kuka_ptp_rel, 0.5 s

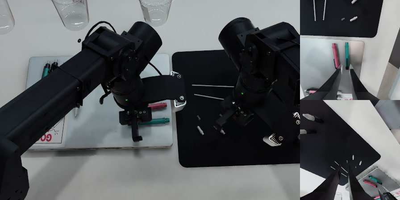R joints 22 108 91 -71 1 162, 337 -164 83, -1 -1 -100, -65 76 0, 17. L joints -35 121 104 -66 7 51, 348 36 67, 0 -18 -98, -100 -7 2, 19. Camera -3 4 849, 44 1 -90, -1 -100 -2

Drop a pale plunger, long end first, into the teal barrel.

R: GRIP(16.8)
L: PTP_REL {A1 -2.82, A2 5.21, A3 2.50, A4 2.83, A5 -0.72, A6 -2.32}
